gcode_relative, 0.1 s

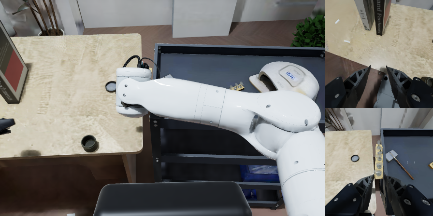R 538 48 163, 61 -6 -79, -9 -100 1, 21. L 402 465 157, 47 18 -86, 36 -93 0, 37. Camera 4 12 832, 58 -2 -82, -2 -100 1

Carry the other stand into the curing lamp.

T1 G91 G1 X1.0 Y-21.5 Z-0.5 A0.1 B0.1 C-5.2 S0.0
T2 G91 G1 X0.0 Y0.0 Z0.0 A0.0 B0.0 C0.0 S37.5
